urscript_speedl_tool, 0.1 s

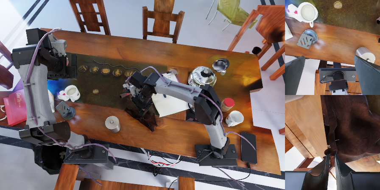R -14 820 338, -37 90 -21, 60 41 69, 9. L -347 595 424, -1 88 48, 100 0 1, 87. Camera 915, -1 87 49, 100 1 0

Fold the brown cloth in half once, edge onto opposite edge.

speedl(in_tool([0.000, 0.025, -0.010, 0.18, -0.02, 0.05]), a=5) # right
rq_move(241) # right
speedl(in_tool([0.000, 0.000, 0.000, 0.00, 0.00, 0.00]), a=5) # left
rq_move(0) # left
